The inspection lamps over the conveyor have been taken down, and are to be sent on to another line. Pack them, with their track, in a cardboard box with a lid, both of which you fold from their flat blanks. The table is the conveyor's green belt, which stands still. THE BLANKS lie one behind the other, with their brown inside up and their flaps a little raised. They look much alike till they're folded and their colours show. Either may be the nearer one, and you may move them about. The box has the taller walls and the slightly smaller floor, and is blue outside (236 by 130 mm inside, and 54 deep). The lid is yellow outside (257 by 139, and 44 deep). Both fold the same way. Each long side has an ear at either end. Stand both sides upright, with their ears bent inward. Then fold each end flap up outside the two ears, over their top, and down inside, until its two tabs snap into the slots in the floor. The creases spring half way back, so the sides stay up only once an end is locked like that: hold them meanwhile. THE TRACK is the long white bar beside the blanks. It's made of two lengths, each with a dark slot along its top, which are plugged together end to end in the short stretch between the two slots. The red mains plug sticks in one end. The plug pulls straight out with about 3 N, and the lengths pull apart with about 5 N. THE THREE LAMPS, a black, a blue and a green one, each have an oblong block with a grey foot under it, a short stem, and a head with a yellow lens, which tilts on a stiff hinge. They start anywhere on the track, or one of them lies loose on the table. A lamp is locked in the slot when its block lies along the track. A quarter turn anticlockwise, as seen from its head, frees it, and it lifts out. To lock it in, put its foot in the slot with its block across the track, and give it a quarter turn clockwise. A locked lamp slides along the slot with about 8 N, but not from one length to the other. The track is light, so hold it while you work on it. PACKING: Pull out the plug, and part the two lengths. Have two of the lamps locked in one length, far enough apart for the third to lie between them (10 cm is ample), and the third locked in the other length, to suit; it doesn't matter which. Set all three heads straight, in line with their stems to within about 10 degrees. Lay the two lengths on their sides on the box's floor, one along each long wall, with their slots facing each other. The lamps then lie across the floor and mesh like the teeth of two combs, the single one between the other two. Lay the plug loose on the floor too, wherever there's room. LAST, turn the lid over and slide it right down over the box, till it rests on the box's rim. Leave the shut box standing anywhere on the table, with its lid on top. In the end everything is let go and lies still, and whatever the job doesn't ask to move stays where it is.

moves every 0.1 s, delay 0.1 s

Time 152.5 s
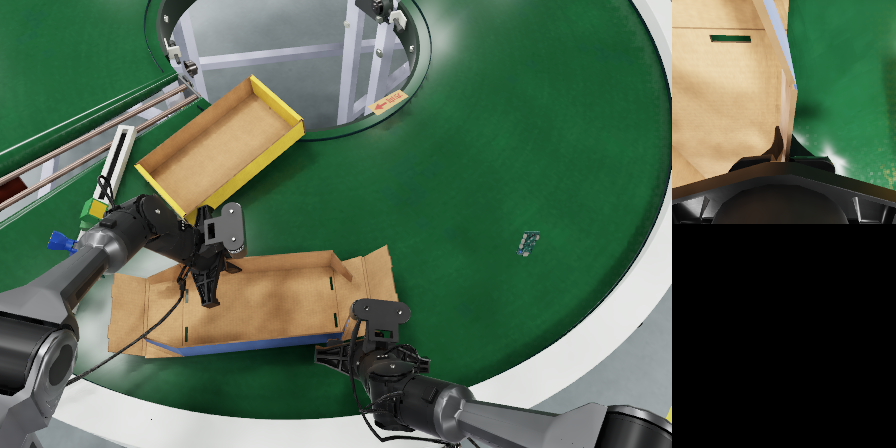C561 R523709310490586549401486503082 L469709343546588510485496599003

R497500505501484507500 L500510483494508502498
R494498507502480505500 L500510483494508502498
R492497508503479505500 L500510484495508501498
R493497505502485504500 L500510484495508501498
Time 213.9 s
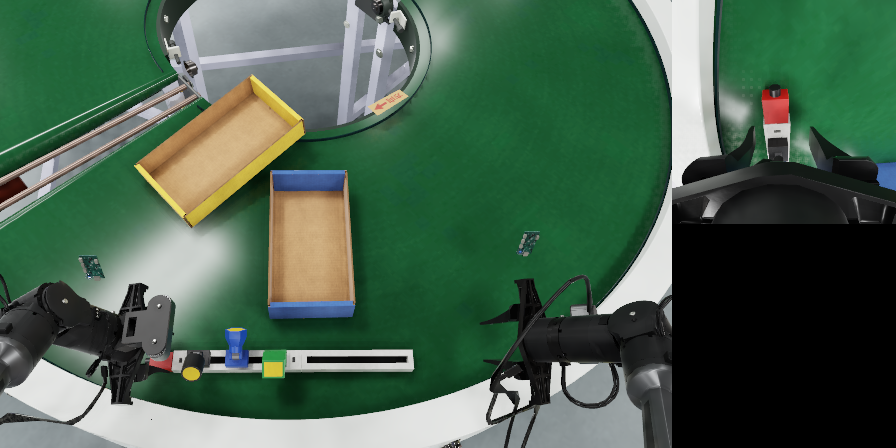C561 R566691308449583522494471596049 L447703306540591506498495600049

R488501502496501512500 L509494493494500494500
R487501501495501512500 L510496493494500494500
R487501501495501512500 L510496493494500494500
R487501501495501512500 L510496494494500494500
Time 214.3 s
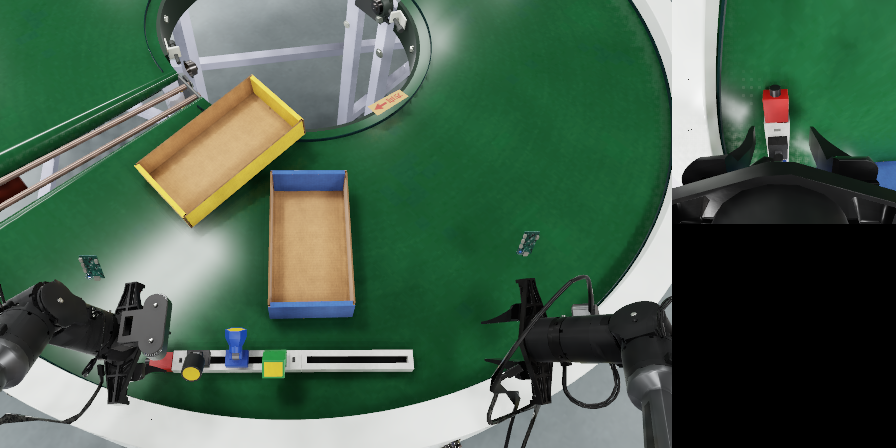C561 R566691308450583522494470595049 L446702306540592506498494600049

R487501501495501512500 L511496493494500494500
R487502501495501512500 L511496493494500494500
R486502501495501512500 L511496493494500494500
R486501501495501512500 L511496493494500494500
R487502501495501512500 L511496493494500494500
R487502501495501512500 L509497494495499494500
R486501501495501512500 L507499496496499496500
R486502501495501512500 L504500498497499498500
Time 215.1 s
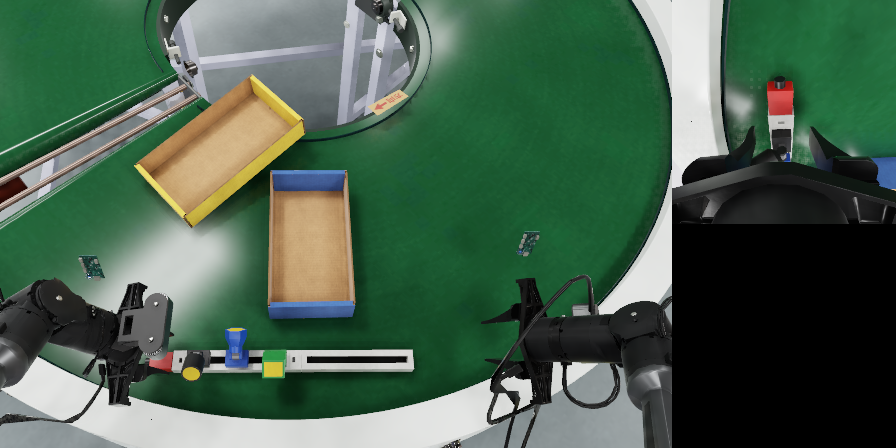C561 R566691308450583522494470595049 L448701304543590503498497600049

R487502501495501512500 L503501498
R487502501495501512500 L502501498
R486501501495501512500 L502501498
R487501501495501512500 L502502498
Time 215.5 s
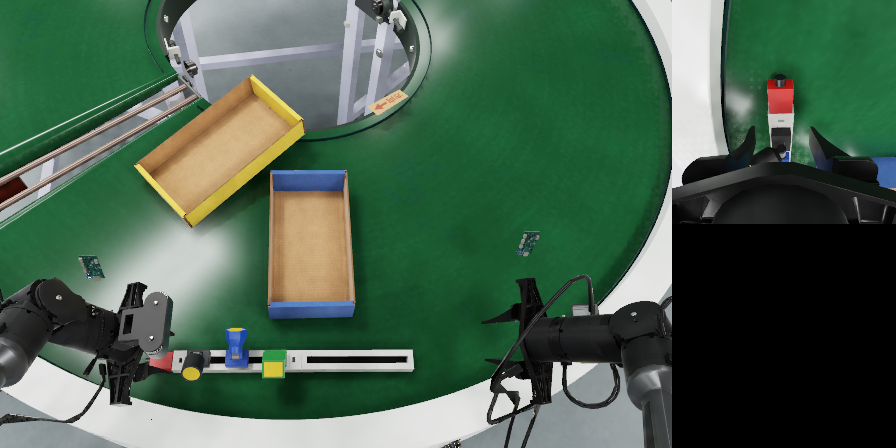C561 R566691308450583523494470595049 L448701305543590503497498600049

R487502501495501512500 L502502498
R487502501495501512500 L502501498
R487502501495501512500 L502501498
R486501501495501512500 L502502498
R486502501495501512500 L502502498
R487501501495501511500 L502502498
R487501501495501511500 L502501498
R488502501495501511500 L502501498
R487502500495501511500 L502501499
R487502500495501511500 L502501499
R473506500494501512500 L499501499
R459510499493502514500 L496501498498500501500
R452513498492502514500 L495502498498501502500
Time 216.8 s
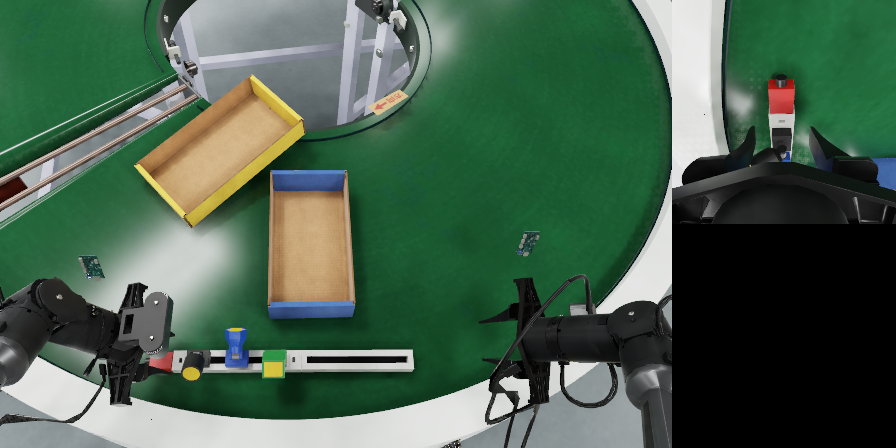C561 R562692308448582521493471595049 L448701304543590503497498600050

R453514497492504513500 L494502498498501503500
R458512497492504512500 L494502498498501503500
R464511497493504511500 L494502498498500503500
R469509498493504510500 L495502498
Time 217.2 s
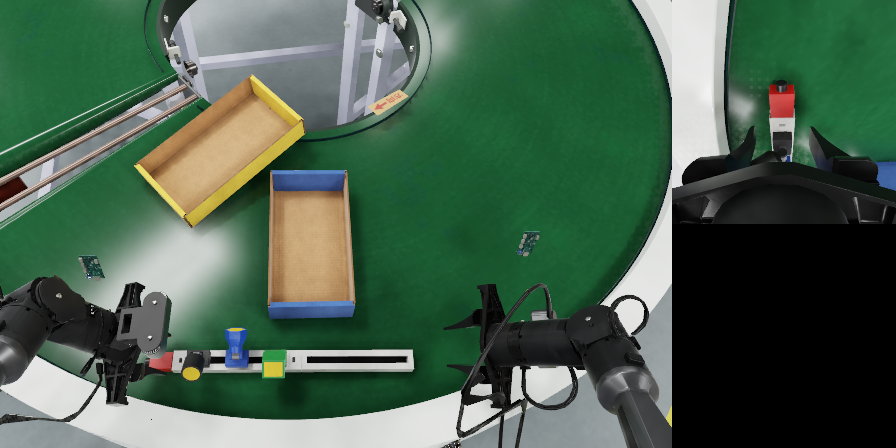C561 R551695307444580519494473596049 L447701304541591502498499600050

R473508497493504509500 L496502498
R477508497492504508500 L497502499
R484508497487504506500 L494502499499501503500
R490508498483504505500 L492502499499501505500
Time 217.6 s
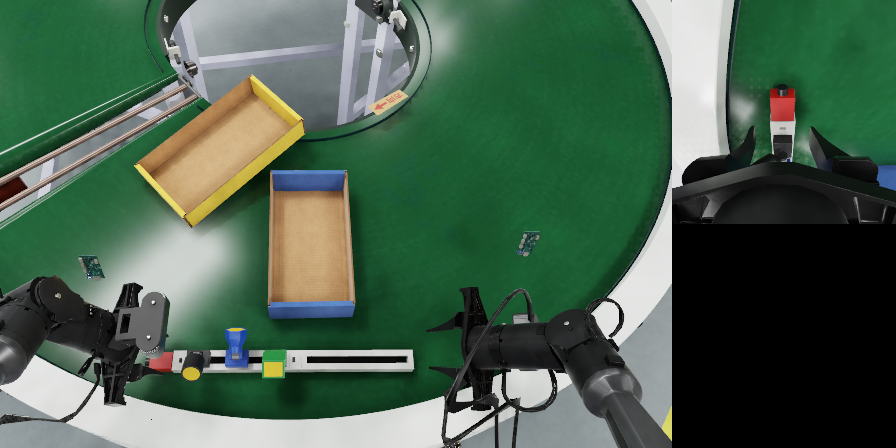C561 R546696306443580519495474596049 L446701304539592502497499600050

R493508498482503504500 L491502499500501505500
R494509497480502502500 L491501499500501505500
R493510495479501501500 L491501500500501505500
R493510494480501501500 L491500501500500505500
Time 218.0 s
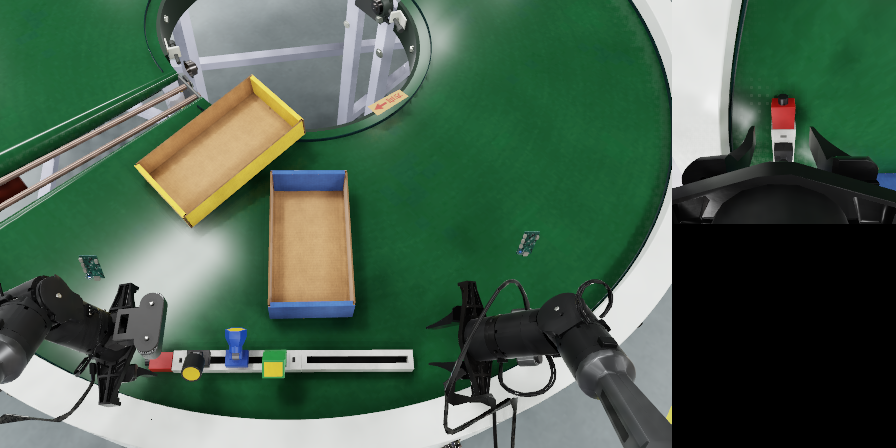C561 R547698308448585511497486599049 L443702304535594501498500600050

R492508492484501503500 L494500500501500503500
R491506492487501505500 L497500500
R490506491490501506500
R489505492491501506500
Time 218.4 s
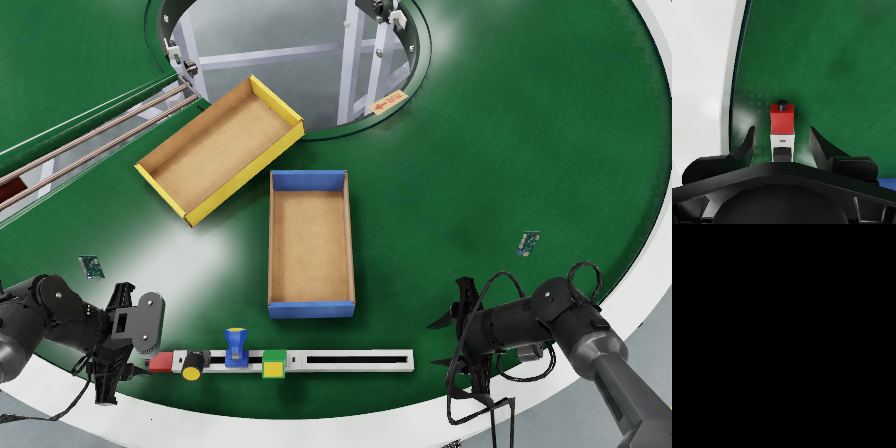C561 R548699308450587506497492600049 L442702304533594501497500600050

R489505492491501506500
R490505492491501506500
R490505492491501506500
R490505492491501506500
R490505492491501506500
R490505492491501506500
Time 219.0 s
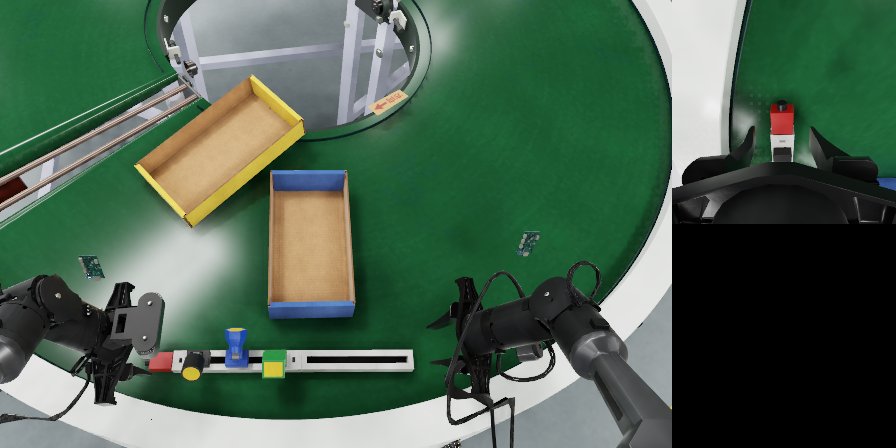C561 R548699308450586504497493600049 L441702304532595501498499600050

R491504494493501505500
R493502496495501504500
R496501497497501502500
R497500498
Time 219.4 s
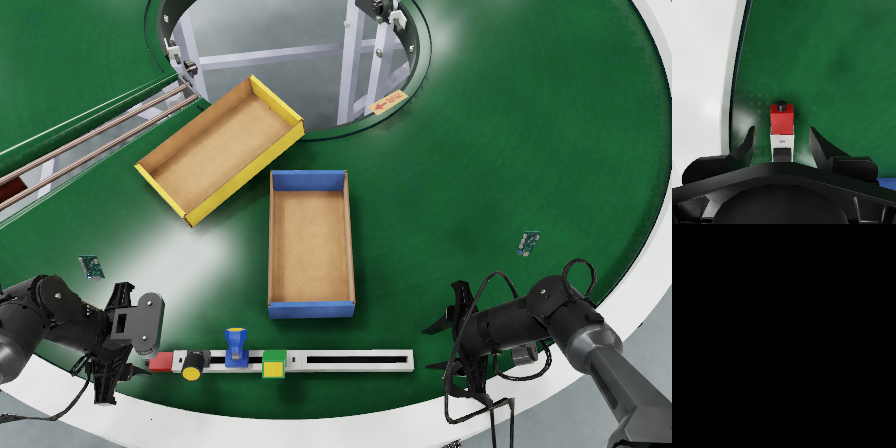C561 R546700307448585501498498600049 L441702304532595501498499600050

R497500498
R497500498
R497500498
R498500498
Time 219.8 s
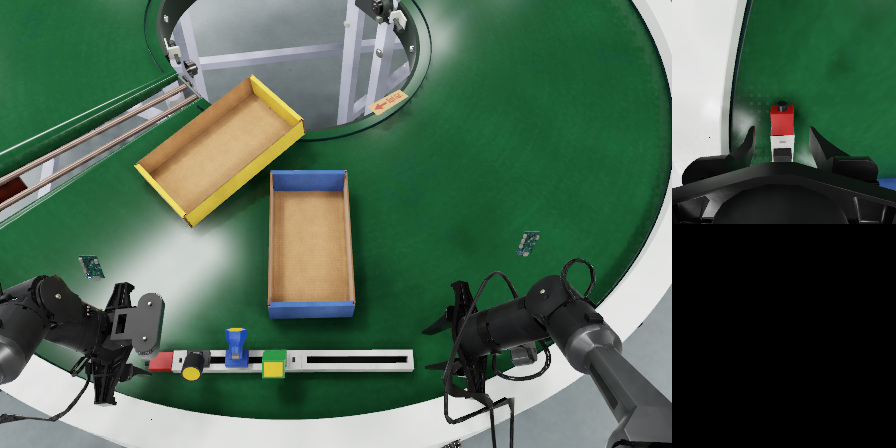C561 R546700307447585500498499600049 L441702304532595501498499600050

R498500498
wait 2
R493508497499500502500 L503509499499501500500
R488516496498499503500 L506518498
R485522496 L509526498
